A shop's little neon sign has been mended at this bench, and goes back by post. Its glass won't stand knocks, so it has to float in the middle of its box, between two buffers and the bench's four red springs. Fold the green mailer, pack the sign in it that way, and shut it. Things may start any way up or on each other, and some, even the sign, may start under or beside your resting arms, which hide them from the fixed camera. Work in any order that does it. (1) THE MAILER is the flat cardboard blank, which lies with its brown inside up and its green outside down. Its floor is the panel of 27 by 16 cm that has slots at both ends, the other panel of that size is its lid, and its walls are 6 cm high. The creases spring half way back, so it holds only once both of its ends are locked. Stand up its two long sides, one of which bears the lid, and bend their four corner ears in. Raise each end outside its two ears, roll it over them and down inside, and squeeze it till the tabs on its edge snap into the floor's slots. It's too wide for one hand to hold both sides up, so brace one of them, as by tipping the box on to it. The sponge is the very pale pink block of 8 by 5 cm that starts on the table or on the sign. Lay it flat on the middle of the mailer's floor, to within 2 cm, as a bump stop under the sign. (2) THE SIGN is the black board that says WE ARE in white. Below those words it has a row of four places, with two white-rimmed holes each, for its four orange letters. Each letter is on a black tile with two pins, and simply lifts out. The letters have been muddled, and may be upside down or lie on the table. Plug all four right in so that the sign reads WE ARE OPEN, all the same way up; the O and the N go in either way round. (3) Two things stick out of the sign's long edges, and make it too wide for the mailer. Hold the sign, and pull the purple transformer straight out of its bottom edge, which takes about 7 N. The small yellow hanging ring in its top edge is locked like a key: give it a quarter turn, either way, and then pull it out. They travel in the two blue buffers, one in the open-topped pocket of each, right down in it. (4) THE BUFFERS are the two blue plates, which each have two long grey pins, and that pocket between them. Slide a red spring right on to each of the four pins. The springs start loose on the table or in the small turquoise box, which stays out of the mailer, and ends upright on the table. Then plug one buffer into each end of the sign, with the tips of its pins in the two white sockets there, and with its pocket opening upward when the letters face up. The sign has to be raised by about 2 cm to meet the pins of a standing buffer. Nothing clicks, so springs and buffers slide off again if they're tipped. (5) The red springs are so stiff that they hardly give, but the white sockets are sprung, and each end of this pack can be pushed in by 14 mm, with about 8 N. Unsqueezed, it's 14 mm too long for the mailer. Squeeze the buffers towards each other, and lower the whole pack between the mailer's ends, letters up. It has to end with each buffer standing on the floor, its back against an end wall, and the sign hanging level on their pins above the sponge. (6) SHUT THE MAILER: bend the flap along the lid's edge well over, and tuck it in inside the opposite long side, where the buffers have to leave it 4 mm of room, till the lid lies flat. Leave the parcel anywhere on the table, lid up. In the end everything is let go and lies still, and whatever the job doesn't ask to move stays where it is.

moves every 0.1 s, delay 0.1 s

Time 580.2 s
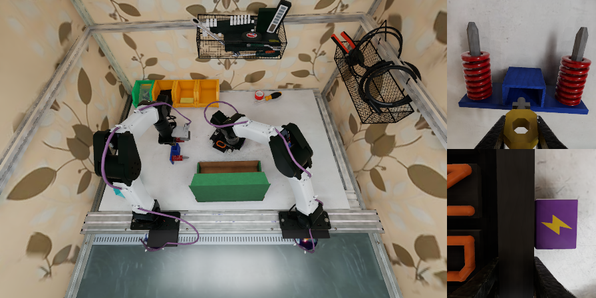C561 R509701371508595529587507451024 L437688366502600504506504400023

R521521494499503488490 L500514494495502503500
R521520494499503488490 L500514494495502503500
R521520493498502487490 L500513494495502503500
R522520492498502487490 L500513494495502503500
R522520492498502487490 L500513494495502502500
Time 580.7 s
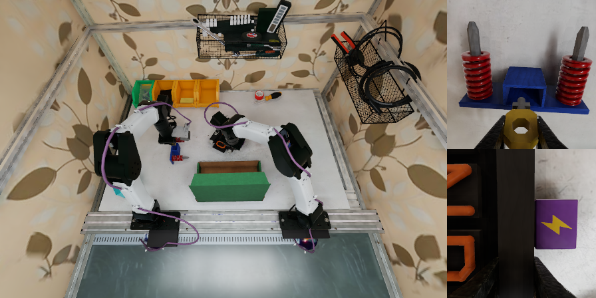C561 R509701371508595530587508451024 L437688366502600504505504400023

R522520493498502487490 L500513494495502502500
R522520493498502487490 L500514494495502502500
R522520492498502487490 L500513494495502502500
R521520492498502487490 L500513494495502502500
R522520492498502487490 L500513494495502502500
R522520493498502487490 L500513494495502502500
R500500500500500500490 L500500500500500500500
L500500500
L500498500
R504501498
R506501497500500496490
R507501498500500496490 L500500500
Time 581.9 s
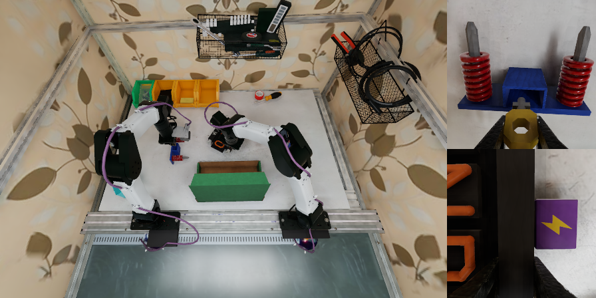C561 R507701372505595530587511451024 L437689367502600503505503400023

R507501498500501496490
R507501498500501496490
R507501497500501496490
R507501498500500496490
R507501498500500496490
R507501498500500496490
